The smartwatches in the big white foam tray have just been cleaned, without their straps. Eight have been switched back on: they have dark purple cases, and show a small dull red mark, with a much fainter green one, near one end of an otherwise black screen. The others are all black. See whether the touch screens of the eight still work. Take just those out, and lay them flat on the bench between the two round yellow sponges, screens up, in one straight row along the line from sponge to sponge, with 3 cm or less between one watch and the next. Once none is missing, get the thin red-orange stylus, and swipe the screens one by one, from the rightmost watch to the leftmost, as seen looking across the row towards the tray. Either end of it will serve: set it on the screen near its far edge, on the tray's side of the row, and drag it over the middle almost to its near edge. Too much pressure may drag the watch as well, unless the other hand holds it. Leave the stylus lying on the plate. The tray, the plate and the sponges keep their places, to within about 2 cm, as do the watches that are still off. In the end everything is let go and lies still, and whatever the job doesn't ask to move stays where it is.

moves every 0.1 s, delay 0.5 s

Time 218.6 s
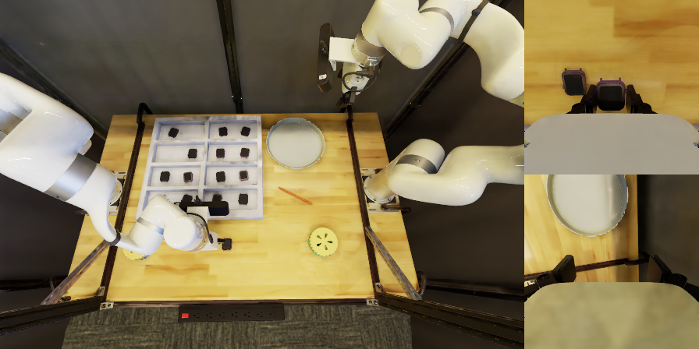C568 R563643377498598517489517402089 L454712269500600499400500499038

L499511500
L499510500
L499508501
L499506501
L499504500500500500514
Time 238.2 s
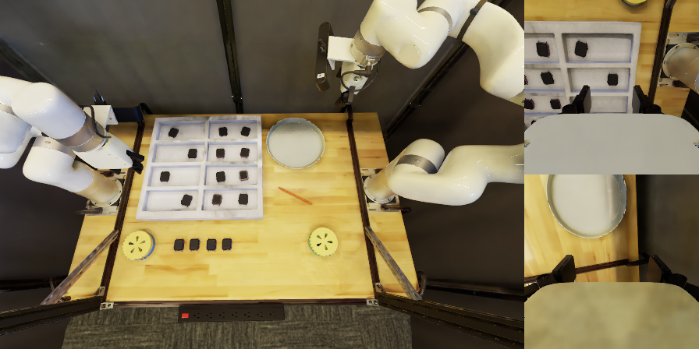C568 R561643377497598517485517402089 L405656315499600499400499500054

R453507507497515502500
R448510506497516502500
R444515505496516502500
R441520504496517501500
R439526501496518501500
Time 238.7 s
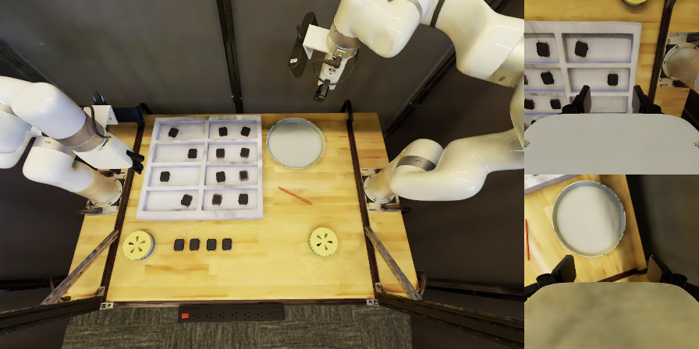C568 R543642381496599514464512408089 L405656315500600499400500500054

R438531497497518501500
R440536494497518500500
R441540491496518500500
R443545489496519500500
R446548486497518500500
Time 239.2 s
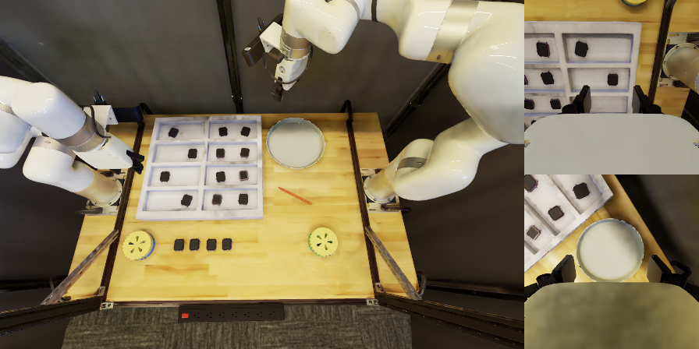C568 R514650383495599510434504425089 L405656315500600499400500500054

R450550483497517500500
R455551481497517499500
R461551481498516499500
R466549480498514499500
R472546480498513499500
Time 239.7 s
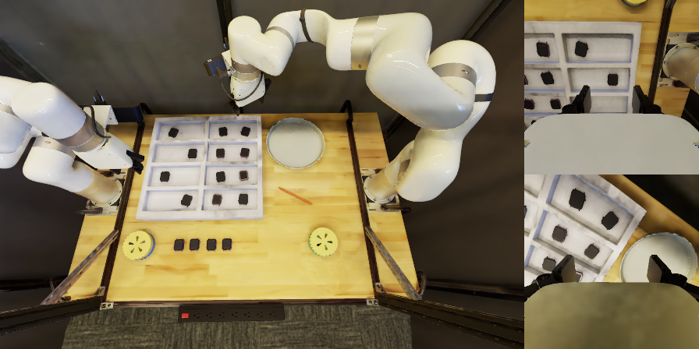C568 R484670377496600506411499454089 L405656315500600499400500500054

R476542482498512499500
R482536484498509499500
R486529487499507499500
R490521490500506499500
R494513494
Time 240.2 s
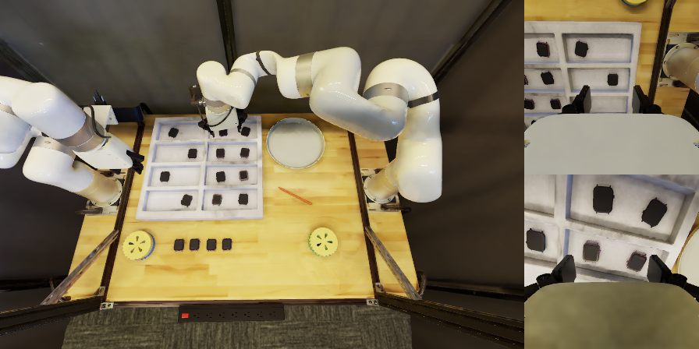C568 R464694367498600502402498482089 L405656315500600499400500500054

R498505498
hold
hold
hold
hold
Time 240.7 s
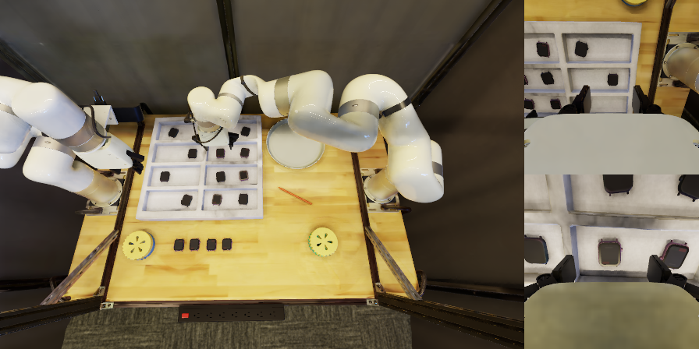C568 R458707361500600501400500495089 L405656315500600499400500500054

R500500500500500500465
R500500500500500500465
R500500500500500500473
R500500500500500500492
hold
hold
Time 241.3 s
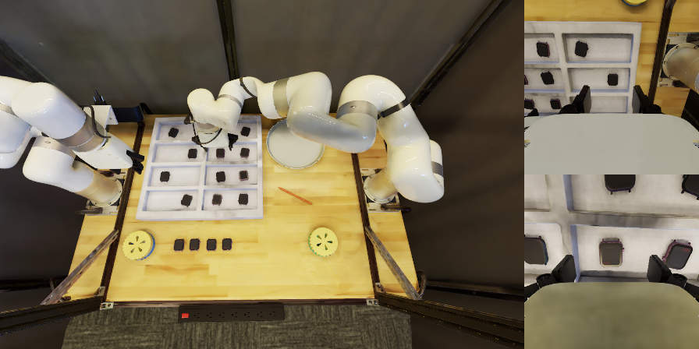C568 R457707361500600501400500495081 L405656315500600499400500500054

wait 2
R500505500
R499510500
R501514500
R501514500
R501512500
R501511500
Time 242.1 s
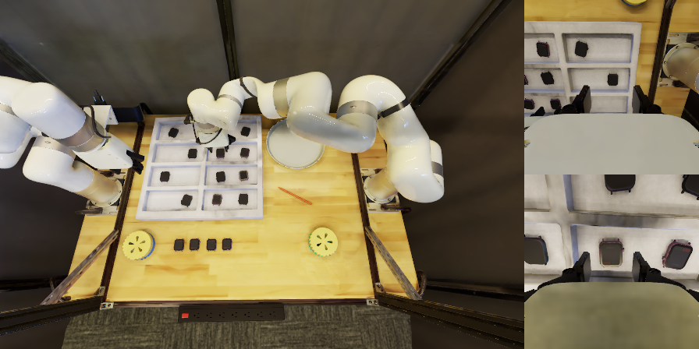C568 R457707361499600501400499495054 L405656315500600499400500500054

R500509500
R500508500
R500505500500500500472
R501502500500500500472
R501500500500500500480
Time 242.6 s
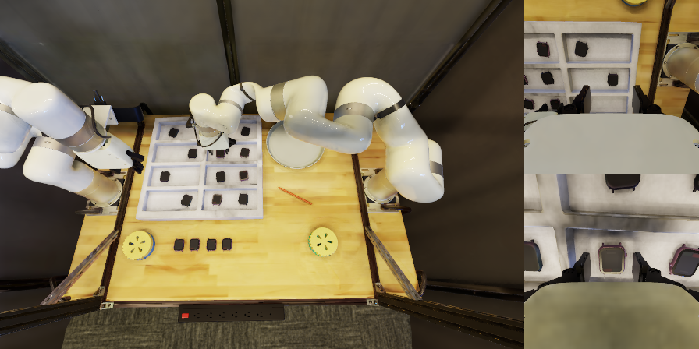C568 R457713361499600501400499495054 L405656315500600499400500500054

R500500500500500500489
R500500500500500500489
R500500500500500500489
R500487500
R500474500
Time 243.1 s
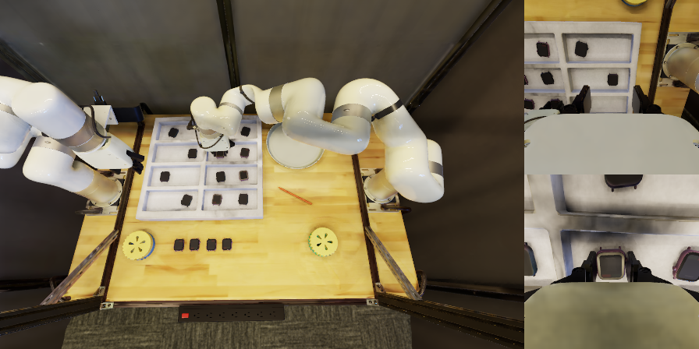C568 R457715361499600501400500495038 L405656315500600499400500500054

R500460490
R504456479
R507454468
R510455464
R511455461
R511455461
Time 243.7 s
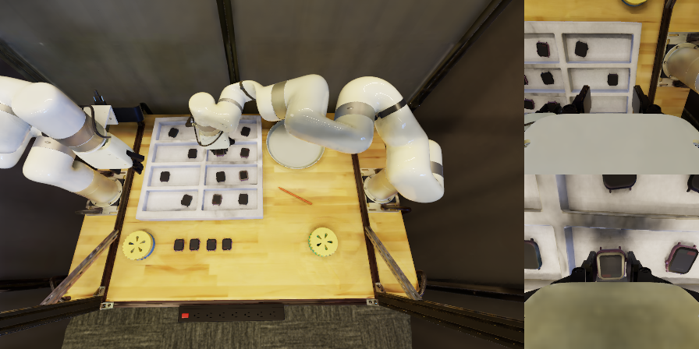C568 R458707360500600501400500496038 L405656315500600499400500500054

R506473478
R501491494
R501502501
hold
hold
